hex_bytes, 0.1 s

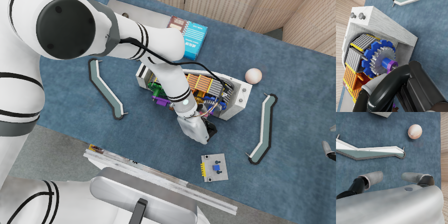R 450 533 66, -23 81 54, 30 -47 83, 31, tips 3 97 124, -7 125 146, -14 81 85, -30 80 74, -46 82 66. L 120 600 146, 40 71 58, 3 63 -78, 11, tips 7 100 115, 27 111 141, 22 86 74, 40 82 70, 57 84 62. Camera 751, 1 97 25, 100 -1 0

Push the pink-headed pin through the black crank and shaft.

800800800800800800A808008008008008008008008008008008008008008008007E8800808800800800FFF800800800800800800800800800800800800800800800
